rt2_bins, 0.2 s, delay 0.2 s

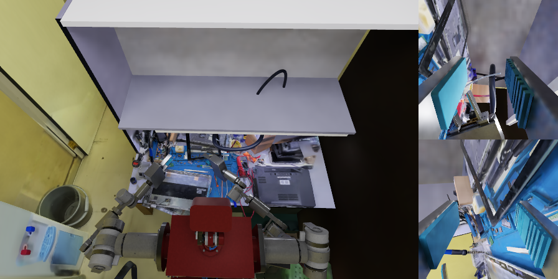R 516 40 83, 66 63 -42, -30 -29 -91, 51. L 474 243 160, 86 -51 -5, 7 1 100, 33. Camera -91 -9 1328, 51 3 -86, 3 -100 -1

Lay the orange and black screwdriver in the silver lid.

0 126 127 132 127 128 128 158 128 128 128 128 128 128 139
